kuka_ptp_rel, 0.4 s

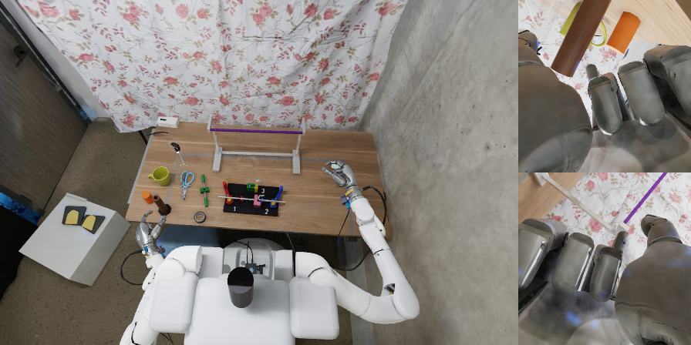R joints -115 -60 45 -126 50 -3 0, 488 -316 349, 41 86 -29, -82 49 30, 22, tips -60 -145 235, -56 -175 235, -29 -143 139, -8 -144 135, 11 -149 126. L joints 118 22 -20 -114 3 -11 40, 293 484 121, 82 -25 -51, 29 96 0, 63, tips -72 131 222, -72 207 223, -33 154 124, -12 156 120, 8 162 113. Camera -193 -43 1420, 51 2 -86, 5 -100 0

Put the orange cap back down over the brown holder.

R: GRIP(24.0)
L: PTP_REL {A1 -4.55, A2 3.36, A3 -2.90, A4 8.49, A5 -3.98, A6 -3.43, A7 -4.02}
L: GRIP(66.6)
